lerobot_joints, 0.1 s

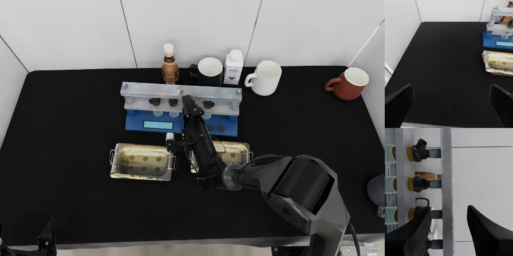R joints 46 114 -50 36 -66 -108, 413 -34 146, 97 24 1, -1 -1 100, 48. L joints 1 0 -28 1 62 1, 109 312 191, 85 4 -53, 3 -100 -3, 101. Camera -1 -10 755, 49 -5 -87, -7 -100 2
{"right_j1.pos": 45.9, "right_j2.pos": 114.0, "right_j3.pos": -50.0, "right_j4.pos": 36.5, "right_j5.pos": -66.1, "right_j6.pos": -107.9, "right_grip.pos": 48, "left_j1.pos": 0.9, "left_j2.pos": -0.2, "left_j3.pos": -27.8, "left_j4.pos": 1.4, "left_j5.pos": 62.1, "left_j6.pos": 0.5, "left_grip.pos": 100}

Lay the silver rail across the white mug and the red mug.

{"right_j1.pos": 43.7, "right_j2.pos": 116.0, "right_j3.pos": -53.8, "right_j4.pos": 34.2, "right_j5.pos": -63.2, "right_j6.pos": -108.3, "right_grip.pos": 47, "left_j1.pos": 0.9, "left_j2.pos": -0.2, "left_j3.pos": -27.8, "left_j4.pos": 1.4, "left_j5.pos": 62.1, "left_j6.pos": 0.5, "left_grip.pos": 100}
